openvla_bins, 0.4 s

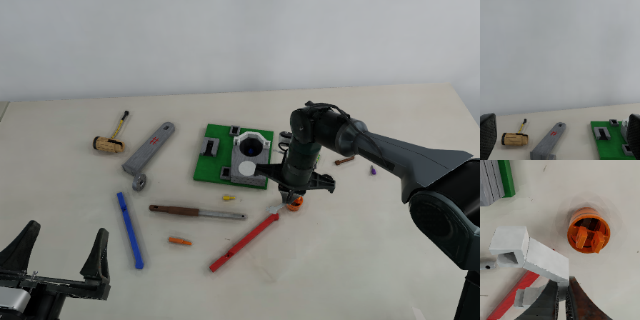R 107 83 710, -8 66 75, 97 21 -8, 7. L -253 109 466, 10 -85 52, 99 10 -3, 100. Camera 714, 0 -56 -83

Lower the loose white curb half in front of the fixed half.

113 107 135 126 152 182 0 128 128 128 128 128 128 255
